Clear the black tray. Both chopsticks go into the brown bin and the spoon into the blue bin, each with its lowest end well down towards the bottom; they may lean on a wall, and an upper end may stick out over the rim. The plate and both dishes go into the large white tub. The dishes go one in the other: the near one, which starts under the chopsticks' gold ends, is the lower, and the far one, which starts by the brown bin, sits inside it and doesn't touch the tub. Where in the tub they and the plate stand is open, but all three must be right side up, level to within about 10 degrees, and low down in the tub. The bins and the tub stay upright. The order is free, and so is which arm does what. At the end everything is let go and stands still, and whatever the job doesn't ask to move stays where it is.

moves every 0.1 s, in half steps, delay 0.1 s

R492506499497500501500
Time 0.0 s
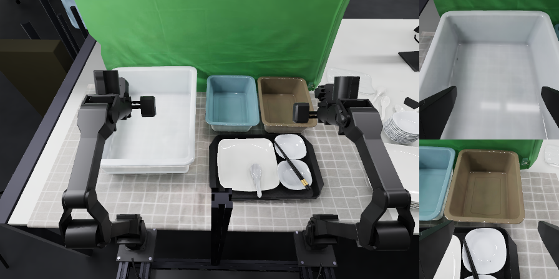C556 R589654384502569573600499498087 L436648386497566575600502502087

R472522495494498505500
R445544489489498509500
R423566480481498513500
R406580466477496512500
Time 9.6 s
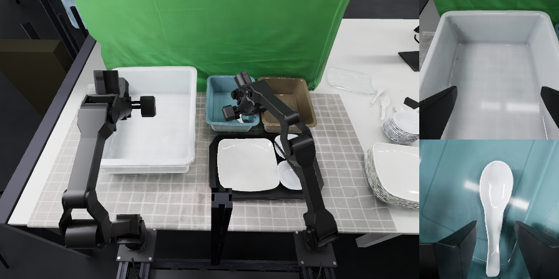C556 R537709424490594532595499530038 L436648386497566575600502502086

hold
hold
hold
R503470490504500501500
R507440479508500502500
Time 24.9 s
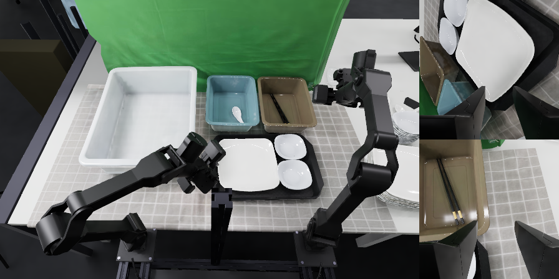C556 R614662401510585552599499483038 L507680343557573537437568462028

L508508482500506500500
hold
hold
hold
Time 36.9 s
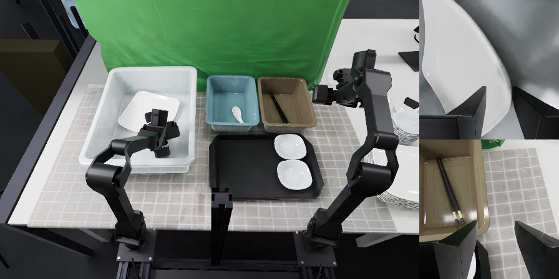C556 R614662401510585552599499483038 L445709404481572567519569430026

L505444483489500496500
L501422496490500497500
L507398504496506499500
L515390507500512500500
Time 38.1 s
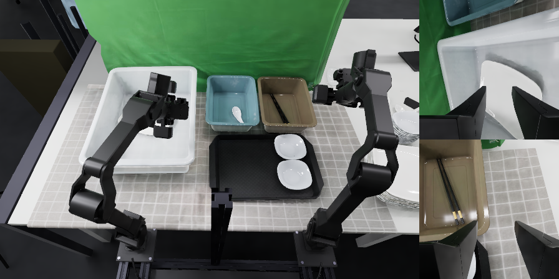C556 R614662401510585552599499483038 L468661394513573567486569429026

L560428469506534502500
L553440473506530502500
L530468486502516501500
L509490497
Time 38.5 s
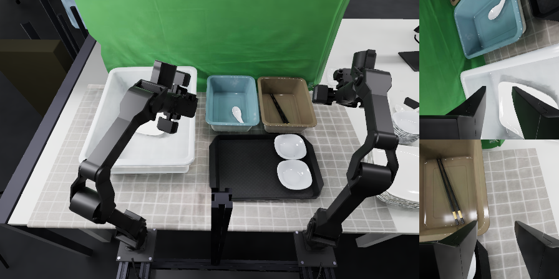C556 R614662401510585552599499483038 L480648389528570565470571436026

hold
hold
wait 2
L520510502500506500500
L575536507497524501500
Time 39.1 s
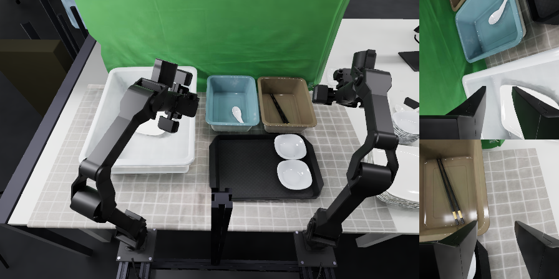C556 R614662401510585552599499483038 L481647389529570565469571437026

L651574502496548505500
L714614480495568509500
L750642441495580509500
L753658396496584507500
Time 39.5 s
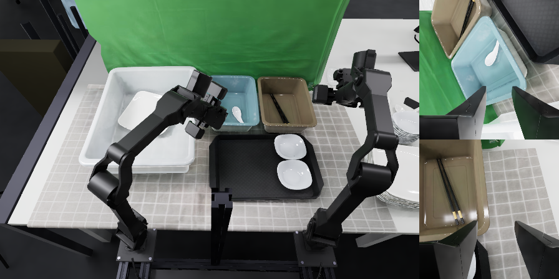C556 R614662401510585552599499483038 L514665387547574549447568449026

L731664359496584507500
L688654344498574506500
L634624356499560504500
L575578404499536502500
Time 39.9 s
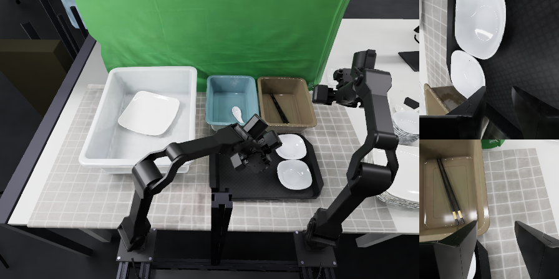C556 R614662401510585552599499483038 L556697359562577516425564484026

L527530462500514500500
L504506493
hold
hold
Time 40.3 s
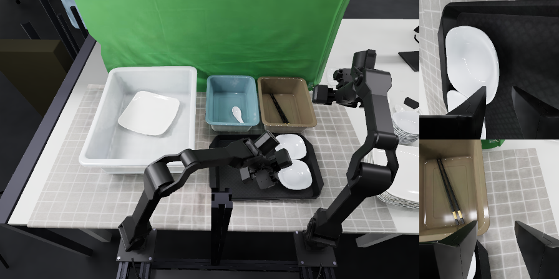C556 R614662401510585552599499483038 L562704351563577509423563491026

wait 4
L520518498
L551554497
L559568493500502500500
L533540496
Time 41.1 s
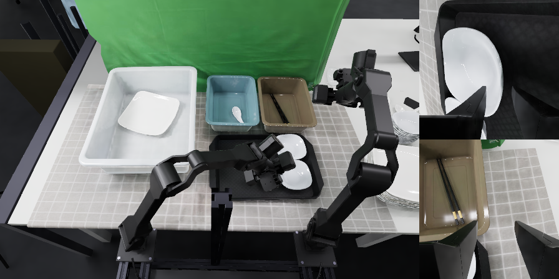C556 R614662401510585552599499483038 L568710350563577509423563492026

L508508501
L501496503
hold
hold
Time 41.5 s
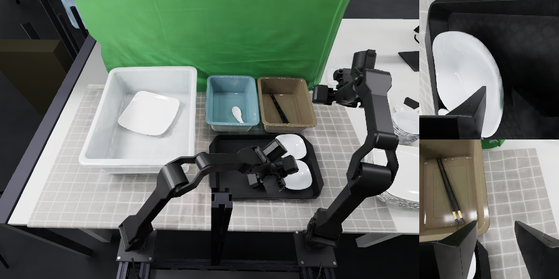C556 R614662401510585552599499483038 L570713350563577509423563492026

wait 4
L500502500500500500474
L500502500500500500474
L500500500500500500488
hold
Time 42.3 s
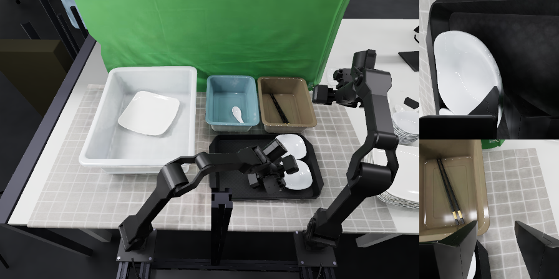C556 R614662401510585552599499483038 L571713350563577509423563492002

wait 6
L492480499
L484458499
L458438512501492498498
L440430523501484498499
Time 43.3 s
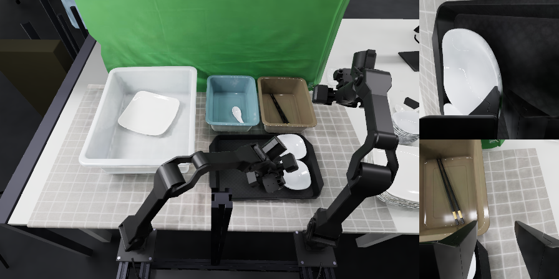C556 R614662401510585552599499483038 L568708350563578509423563491001

L424430535503476497499
L414434540503472497499
L411436543504470495499
L410436545504470495499
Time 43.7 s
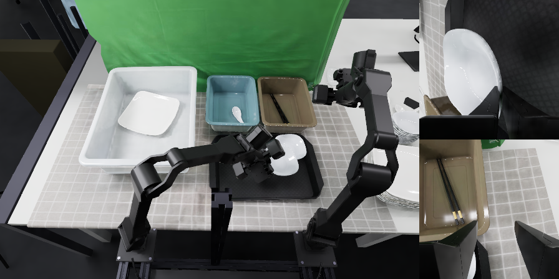C556 R614662401510585552599499483038 L553695357561576521426565480001

L411436541504470495499
L409436542501468496499
L409436542501468496499
L411436543504470495499
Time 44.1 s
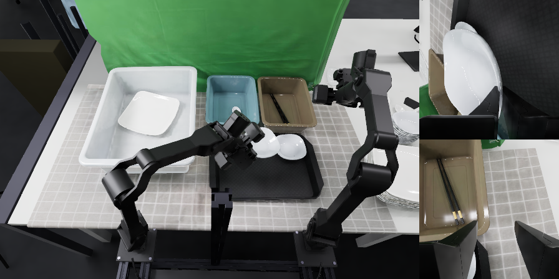C556 R614662401510585552599499483038 L535682366558574535434567467001

L411438541503470497499
L411434541503470497499
L410432541504470495499
L409432542504470495499
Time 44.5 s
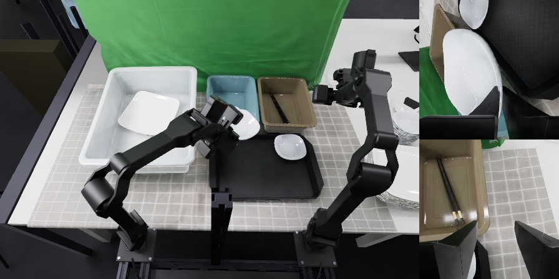C556 R614662401510585552599499483038 L517669374551572547444569455001

L409436542504470495499
L409434542504470495499
L410436541504468495499
L410432541504468495499
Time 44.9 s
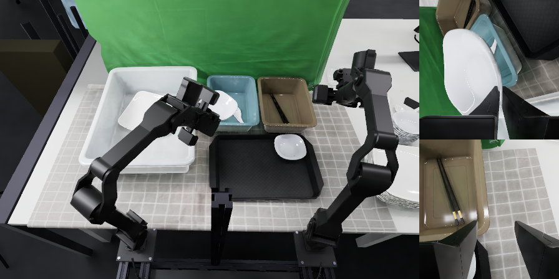C556 R614662401510585552599499483038 L499656383542569559456572446001

L410434541503470497499
L410434541503470497499
L421444536501474496499
L431450531501476496499
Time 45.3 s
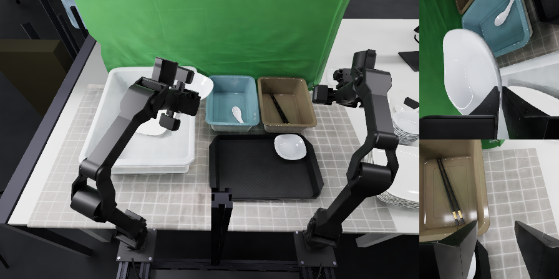C556 R614662401510585552599499483038 L481644391530567568470574440001

L464472516503488497499
L487488507
hold
hold
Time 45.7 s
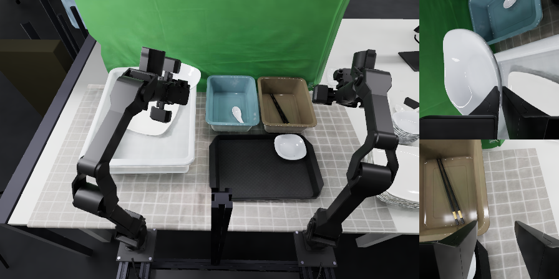C556 R614662401510585552599499483038 L474639395525566571476575438001

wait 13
L498508508497498501499
L490530531497492501499
L475558559498484499499
L459592582496478499499
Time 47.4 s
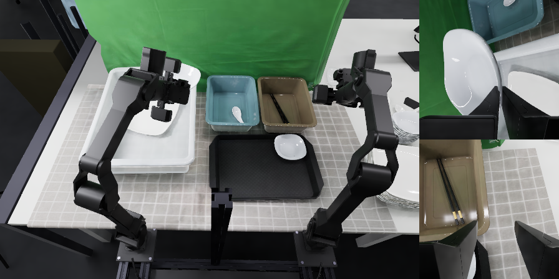C556 R614662401510585552599499483038 L473643398523567571478574437001

L443616593496472501499
L427636590496468501499
L414648578496468501499
L405652562496466501499
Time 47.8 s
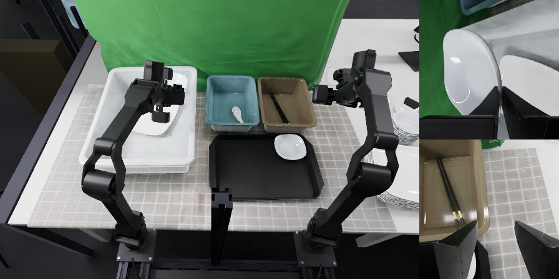C556 R614662401510585552599499483038 L460667415509569572490573432001

L404650543494468500499
L407636523496470499499
L420614508496474499499
L439586500498480499499
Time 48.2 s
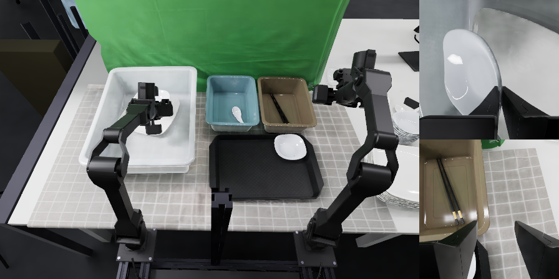C556 R614662401510585552599499483038 L441696421493571570505570429001

L464552495498488499499
L487520496
hold
hold
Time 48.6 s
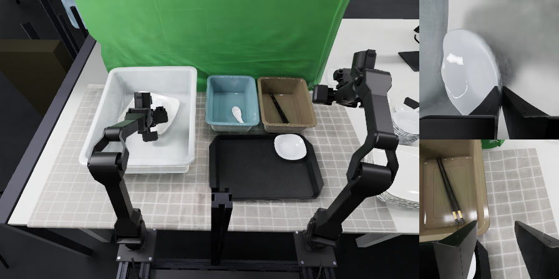C556 R614662401510585552599499483038 L435705421488572569511570429001

hold
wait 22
L501510503
L503526509
L505532510500502500499
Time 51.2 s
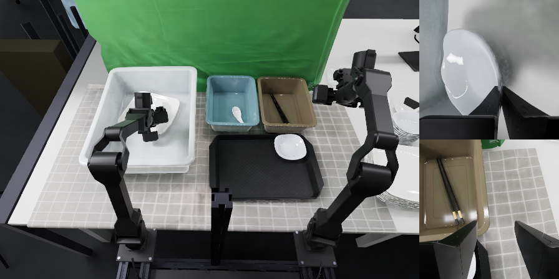C556 R614662401510585552599499483038 L435706421488572569511570429001

L503522505
L501506503
hold
hold
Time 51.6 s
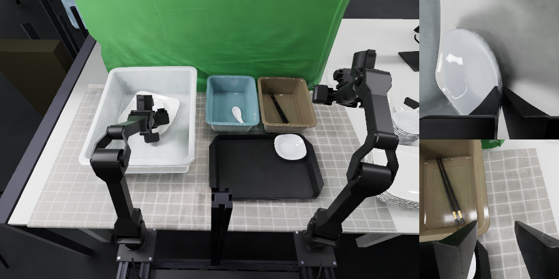C556 R614662401510585552599499483038 L435709422488571569511570429001

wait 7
L501500498500500500525
L502500501500500500525
L500500500500500500520
hold
hold
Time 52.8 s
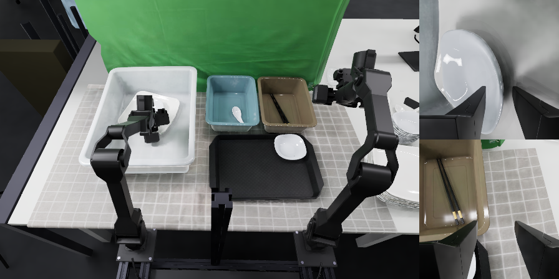C556 R614662401510585552599499483038 L435709422488572569511570429026

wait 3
L502488486
L504476474
L504448474
L504428480
L512408483500504500500
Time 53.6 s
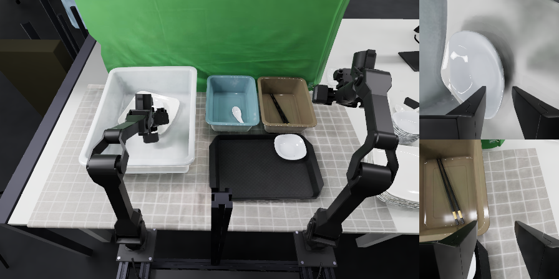C556 R614662401510585552599499483038 L436702418489572569510570429026

L521398481500508500500
L541408469500516500500
L557418459502522501500
L570428453502526501500
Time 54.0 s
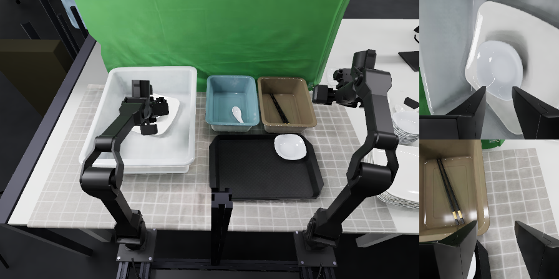C556 R614662401510585552599499483038 L442683414493571570505570429026

L572432452502528501500
L575434450500528500500
L575434448500528500500
L575432448500528500500
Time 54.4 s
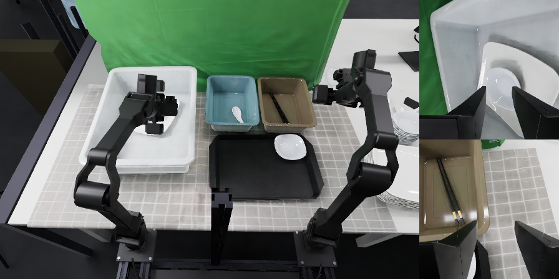C556 R614662401510585552599499483038 L457669405507571570492570429026

L573432450502528501500
L573434450502530501500
L573434450502528501500
L565442455500524500500
